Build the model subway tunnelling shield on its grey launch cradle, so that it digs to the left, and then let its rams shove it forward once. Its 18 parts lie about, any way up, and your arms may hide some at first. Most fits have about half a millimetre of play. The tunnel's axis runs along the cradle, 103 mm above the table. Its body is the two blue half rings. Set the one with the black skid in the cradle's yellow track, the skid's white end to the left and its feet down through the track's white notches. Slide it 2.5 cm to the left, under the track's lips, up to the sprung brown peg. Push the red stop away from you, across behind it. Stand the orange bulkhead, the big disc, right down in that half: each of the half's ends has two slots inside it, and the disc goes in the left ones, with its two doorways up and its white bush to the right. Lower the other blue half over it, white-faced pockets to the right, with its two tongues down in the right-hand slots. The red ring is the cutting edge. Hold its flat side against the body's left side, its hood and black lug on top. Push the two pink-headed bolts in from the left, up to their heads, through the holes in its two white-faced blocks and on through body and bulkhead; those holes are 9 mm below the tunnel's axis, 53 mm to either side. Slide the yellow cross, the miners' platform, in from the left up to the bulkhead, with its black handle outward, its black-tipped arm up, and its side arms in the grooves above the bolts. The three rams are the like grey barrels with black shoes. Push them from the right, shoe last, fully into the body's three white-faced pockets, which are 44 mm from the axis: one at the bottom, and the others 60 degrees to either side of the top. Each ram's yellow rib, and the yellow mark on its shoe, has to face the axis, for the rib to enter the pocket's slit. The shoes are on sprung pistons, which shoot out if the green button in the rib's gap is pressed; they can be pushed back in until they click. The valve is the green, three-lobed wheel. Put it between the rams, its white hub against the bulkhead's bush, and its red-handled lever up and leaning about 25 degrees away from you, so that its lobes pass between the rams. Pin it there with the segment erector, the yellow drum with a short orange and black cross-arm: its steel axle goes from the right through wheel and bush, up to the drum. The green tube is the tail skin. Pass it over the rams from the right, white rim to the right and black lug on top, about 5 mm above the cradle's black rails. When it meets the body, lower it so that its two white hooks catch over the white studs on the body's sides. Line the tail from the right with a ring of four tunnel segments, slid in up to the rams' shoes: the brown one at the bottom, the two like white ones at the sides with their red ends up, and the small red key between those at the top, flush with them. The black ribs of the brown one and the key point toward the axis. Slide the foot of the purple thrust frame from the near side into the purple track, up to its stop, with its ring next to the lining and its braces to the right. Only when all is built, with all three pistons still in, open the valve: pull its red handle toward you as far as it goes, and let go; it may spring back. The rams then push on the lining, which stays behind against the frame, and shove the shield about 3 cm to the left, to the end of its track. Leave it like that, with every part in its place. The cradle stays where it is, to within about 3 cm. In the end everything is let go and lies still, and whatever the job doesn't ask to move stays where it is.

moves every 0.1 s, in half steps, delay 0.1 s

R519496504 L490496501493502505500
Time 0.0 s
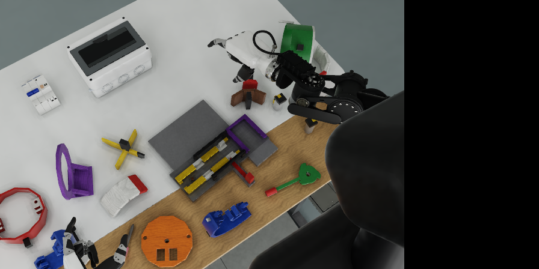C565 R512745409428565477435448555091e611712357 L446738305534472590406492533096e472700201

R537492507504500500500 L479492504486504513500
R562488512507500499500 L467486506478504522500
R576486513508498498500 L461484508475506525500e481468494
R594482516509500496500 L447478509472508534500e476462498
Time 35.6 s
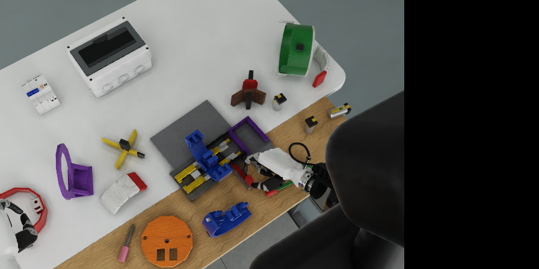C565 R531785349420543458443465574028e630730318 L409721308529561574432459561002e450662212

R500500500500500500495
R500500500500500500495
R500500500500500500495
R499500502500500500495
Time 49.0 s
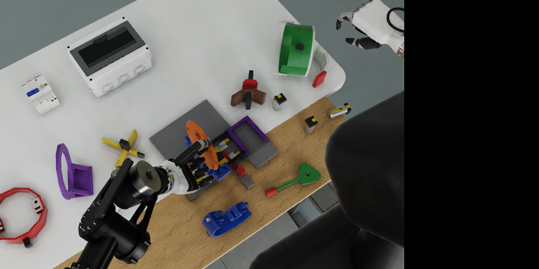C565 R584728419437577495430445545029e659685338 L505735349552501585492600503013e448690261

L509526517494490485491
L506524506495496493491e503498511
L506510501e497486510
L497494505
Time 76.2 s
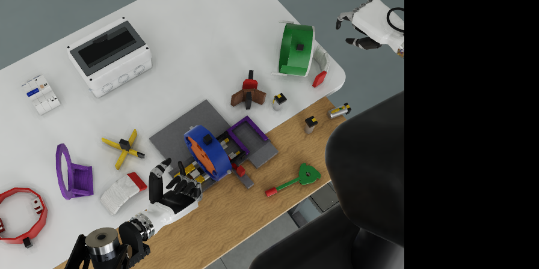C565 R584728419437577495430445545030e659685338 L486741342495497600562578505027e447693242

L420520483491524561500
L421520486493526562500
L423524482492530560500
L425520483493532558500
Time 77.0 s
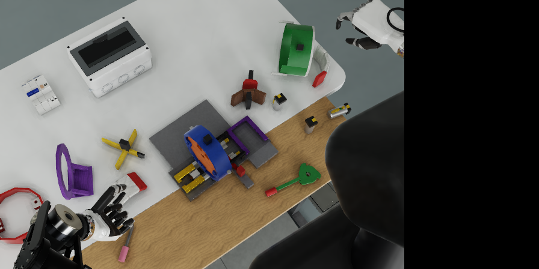C565 R584728419437577495429445545030e659685338 L455757328532526591477595480028e442674250

L419510489488532558500
L426518484487532557500
L426520488487532557500e505470540
L427522491488532555500e510474544
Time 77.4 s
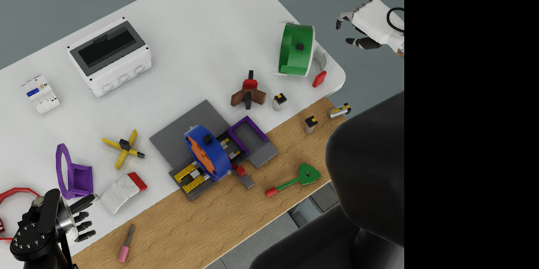C565 R584728419437577495429445545030e659685338 L436762322536550579436575481028e442669255

L427512503489536556500
L429516499486538554500
L433522492483540550500
L434522491481542547500
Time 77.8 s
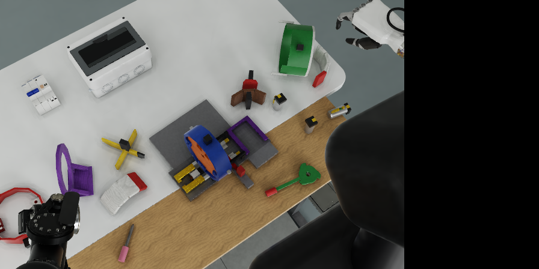C565 R584728419437577495429445545031e659685338 L419766319530572563409542495028e444666263

L436520487478544543500
L440518489478544540500e516508541
L449516492479540534500e518510542
L459512504481536530500
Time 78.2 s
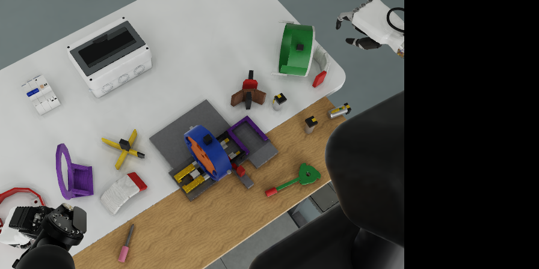C565 R584728419437577495429445545031e659685338 L403769314522589541403514520028e446668269

L467514506483532527500
L474522501483528522500
L483532502487522515500
L491540504490516510500
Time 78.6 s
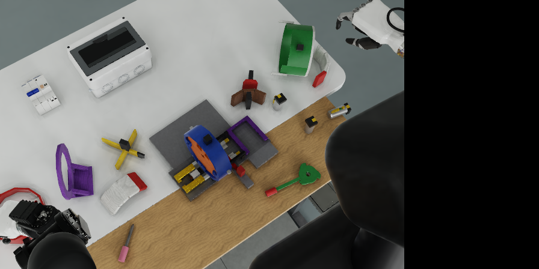C565 R584728419437577495429445545031e659685338 L395771315512596526408500539028e449672275

L501530503494508503500
L506514501
hold
hold
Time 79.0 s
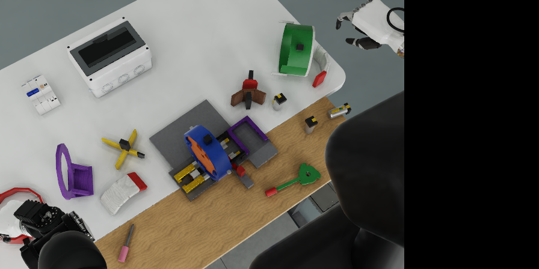C565 R584728419437577495429445545031e659685338 L394775316510597522410499544028e451678276

hold
L502514501500500500492
L503528502500500500492
L506538501
L508540502
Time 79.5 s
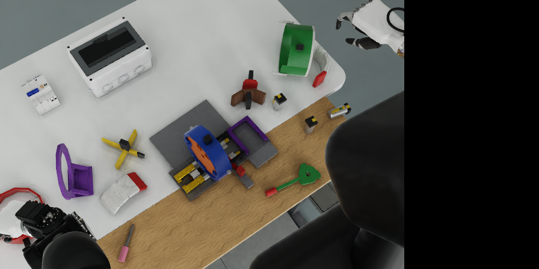C565 R584728419437577495429445545031e659685338 L394778316509597522410499544025e452681277

L506534501
L506526501
L504514500
L504506500
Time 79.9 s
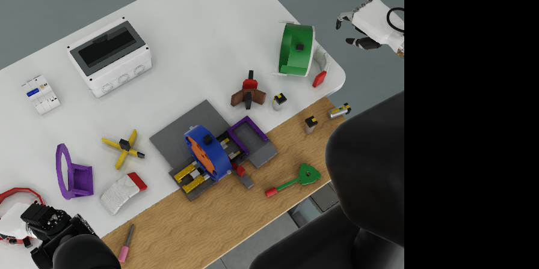C565 R584728419437577495429445545031e659685338 L395783317510597522410499544025e454687277

hold
hold
L500502500500500500478
L500502500500500500478
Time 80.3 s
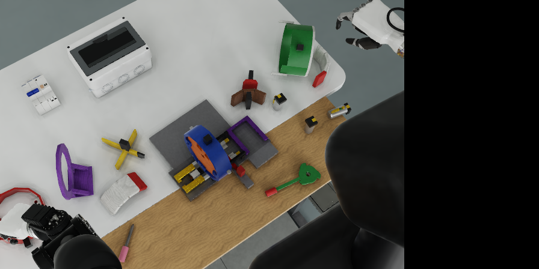C565 R584728419437577495429445545031e659685338 L395783317510597522410499544015e454687277

hold
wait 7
R483496490502494497496 L500480500
R462492481503488490500 L500460500
R442484468504480484500 L498436483499494493499
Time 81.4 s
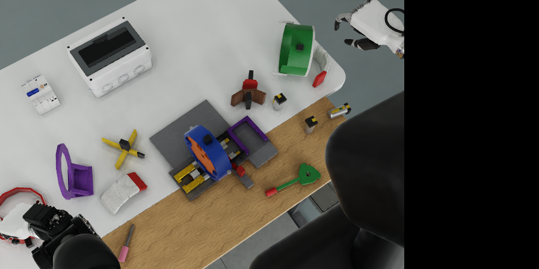C565 R582728418439579494427446543031e659685339 L396783316511597521410501544005e453684277

R433478460506474481500 L495422468498490487499
R420472442509468475500 L521424445495486472499
R413468431511464472500 L548432435496482459499
R404462421512462475500 L575438444500486452499
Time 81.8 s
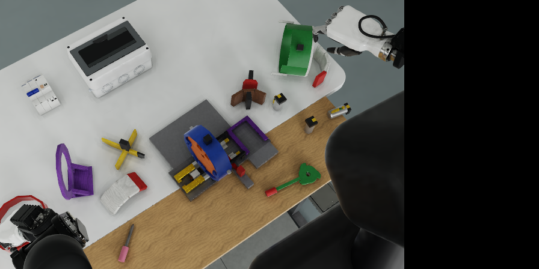C565 R568725408455588487412459525031e656683343 L403772308527595518410519538005e448668272

R401458419513462477500 L590442459504490452499
R399456414513462482500 L604446474507496451499
R399454411512462484500 L608450483508500454499
R399456407513462485500 L611452491507506456499
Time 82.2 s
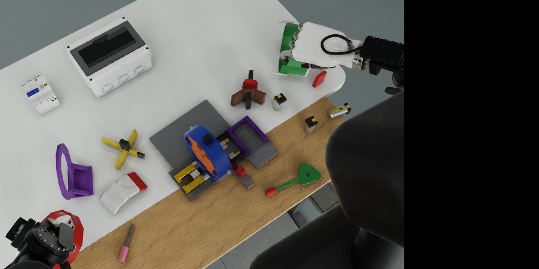C565 R550719392476596484403475499031e648686352 L424764299558579520421550535005e444655260

R398456404516462484500 L613454495507510456499
R404460405519462483500 L614454502508510457499e496492459
R407460409519462483500 L615456503508512457499e495500465
R414464415517466482500 L616462494506512457499
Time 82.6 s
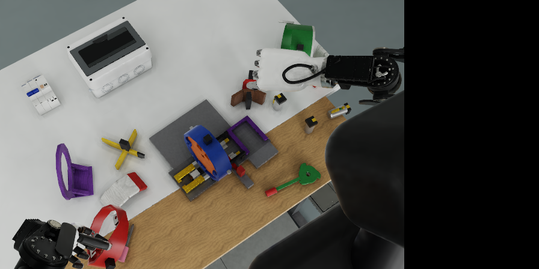C565 R532713374494599490404491472031e630689363 L449756300582554517444571543005e444652253

R421466424517468482500e386442539 L618462498504512456499
R433478435517472482500e405430527 L619460509506510453499
R444486448517476482500 L619462512506508453499
R464510462511484488500 L620462519507502451499
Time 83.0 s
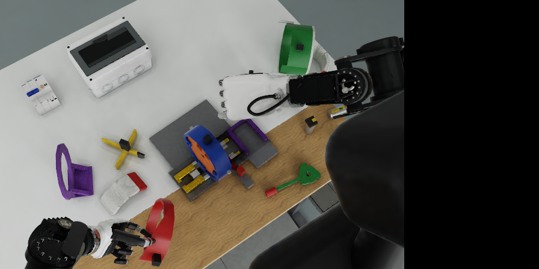C565 R518708360509600501412509453031e610681370 L474749301596524512474582550005e443653252

R480528475507490492500 L618460527506498448499
R494524490502496497500e495474502 L610460541505488446499
R497508496e503462502 L606460552505480446499e497560521
R501494507 L591466563504472447499e500568516
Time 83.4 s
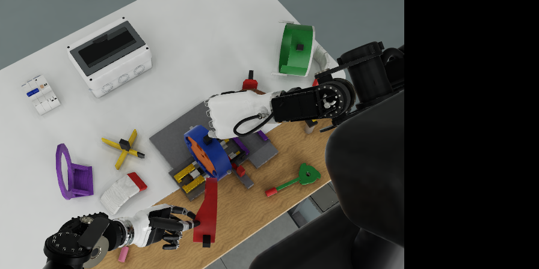C565 R515712355514599505416515448031e603678370 L499740310597485518502583555005e443661258

R501496503 L577474564500464447499
L558482569495460451499
Re503464499 L546486569494458453499
Re503458499 L531496568492456457499
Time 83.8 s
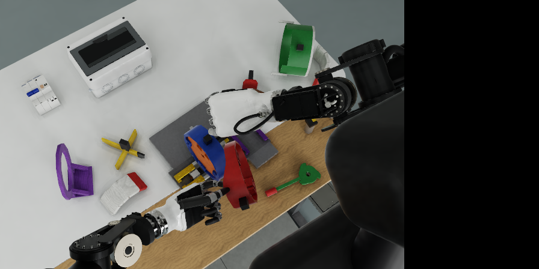C565 R515712355514599505416515448031e603675370 L514733325577452542516579559005e444674261

R499496506 L521502565488456456499
L508508559487456458499
R499504497 L502512554488458456499
Re501464498 L492512546488460456499
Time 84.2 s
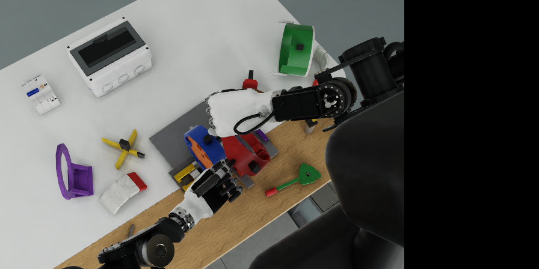C565 R515712356514599506416515448031e604671370 L518732340541437566520577560005e448687264

Re502460497 L489506540490464456499e531570490
R501494507 L484500532494468458499e529564484
L479504525497472460499
L478498520501478466499
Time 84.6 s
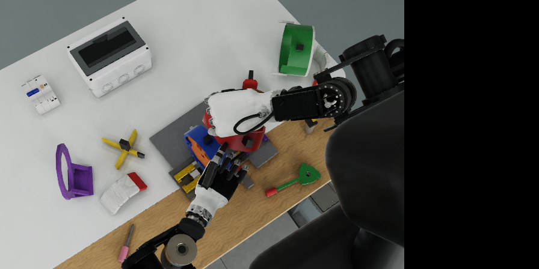C565 R514712356514599506416515448031e604667370 L515730350502434575528573563005e454699263

L477492517503480470499
Re499474497 L478490511504484477499
Re499474497 L482492508504488481499e516526484
L488496505503494490499e511518485
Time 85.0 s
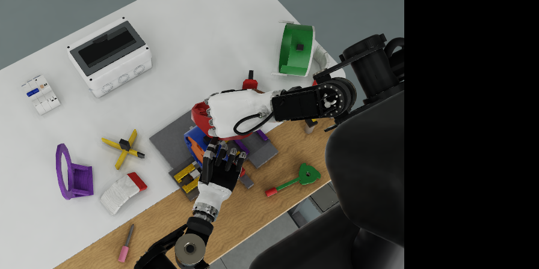C565 R515712356514599506416515448031e604665370 L510727354479434572532565569005e458705262

L501506498
L504502497
hold
hold
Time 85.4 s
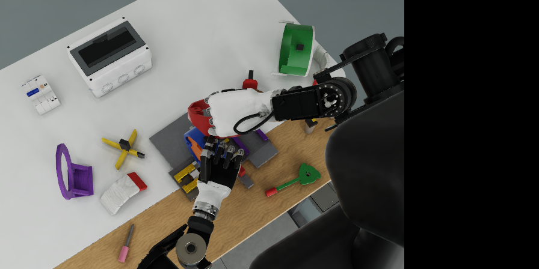C565 R515712356514599506416515448030e604664370 L510727354475434571533564570005e459708261

hold
hold
hold
hold
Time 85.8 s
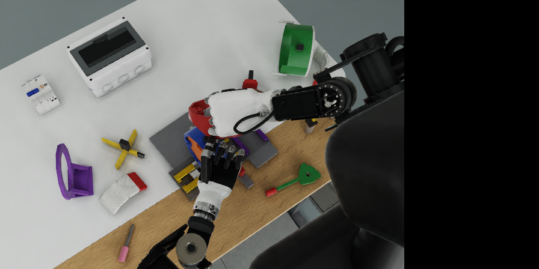C565 R515712356514599506416515448030e604664370 L510727354476434571533563570005e459708261

hold
R502514501503498499500
R503528502507496499500
R506538501
R505540498
R505532498
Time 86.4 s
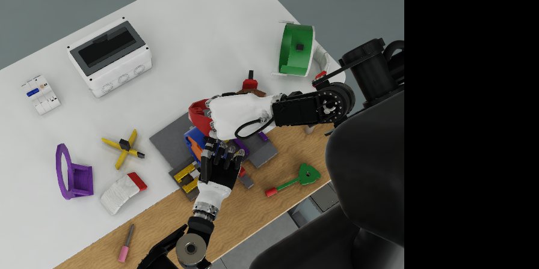C565 R515717357513599510416516448030e605665370 L510727354476434571533563570005e459708261

R505526496
R502514497
R500506496
hold
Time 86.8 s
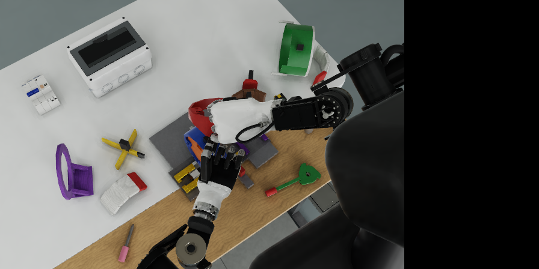C565 R516721357514599509416517448030e605667370 L510727354476434571533563570005e459707261

hold
R499500497500500500471
R501500498500500500471
R498500495498498499487
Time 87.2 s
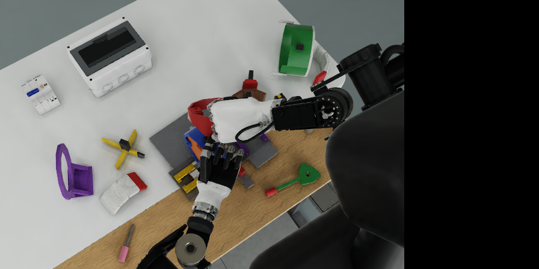C565 R516721357514598510416517448016e605667370 L509727354476434571533563570005e459707261

R498500495498498499487
R498500495498498499487
R498500495
R498500495
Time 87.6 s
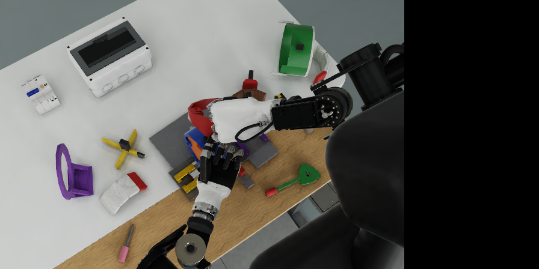C565 R516721357515598510416517448016e605667370 L509727354476434571533563570005e459707261

R498500495
R498500495
R498500495
R498500495
R498500495
R498500495
R498500495
R498500495
R498500495
R498500495
R498500495
R498500495 L503500499500500500521
R498500495 L501500498500500500521
R498500495 L501500498500500500513
R500498504
R500498504
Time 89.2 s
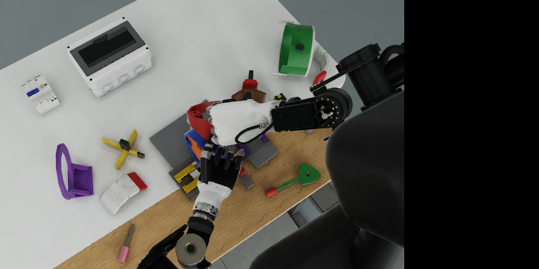C565 R516721356515599509417517447016e604667370 L510727354476434571533563570017e459708260

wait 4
R485488494497502505490 L503514486
R469478490492502509490 L509528471
R453466478486500513490 L507538456499504506500
R441458469483500514489 L503540446499508513500
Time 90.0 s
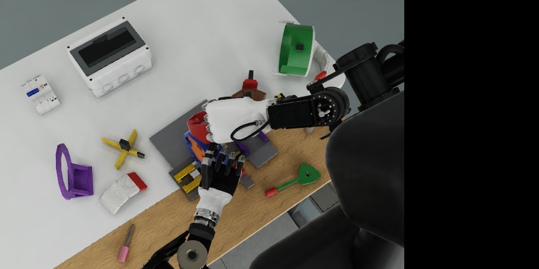C565 R512719355512599505416513448014e602668370 L510729350476433570532563571017e459708258

R420442455473502519489 L479526447499514534500e470480451
R411438446463506521489 L455508457499518550500e450452449
R436486446451516505490 L424488469502512558500
R450514449446522495490 L420484471501512564500
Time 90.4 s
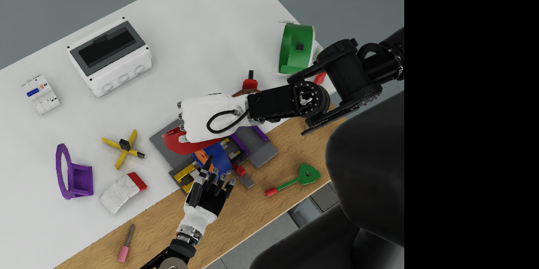C565 R498710347501598482413492452014e593670369 L506734340502430571523569568018e453703250

R468544466449530490490 L417482472500508566500
R477556480452536487490 L412484473498504565500
R481570496457542487490 L412488473498498565500
R481574505461548487490 L410488472500494566500
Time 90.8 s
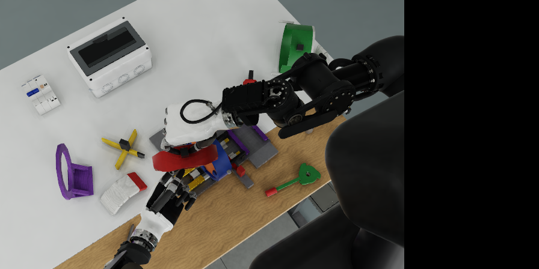C565 R492718341499586449404485478014e584678367 L489734334536440571493574567018e444686243

R485580510466548488490 L408488471500492566500
R487580511469546490490 L408490471502490565500
R497578526482544487490 L404482476505488565500
R494566527486542492490e461454483 L411486471503488564500
